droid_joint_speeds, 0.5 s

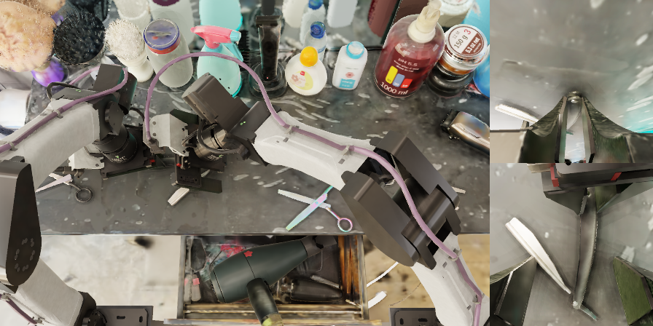R joints 49 131 95 -19 -30 -35, 296 145 18, -6 70 -71, 100 8 0, 86. L joints -10 104 61 -46 4 -110, 304 213 13, -1 -7 -100, 98 19 -2, 15. Camera 6 4 848, 33 4 -94, 1 -100 -4

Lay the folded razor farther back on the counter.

[-0.01, 0.05, 0.08, -0.03, 0.01, 0.04, 0.39, 0.00, -0.01, 0.00, 0.01, 0.00, -0.01, 1.00]
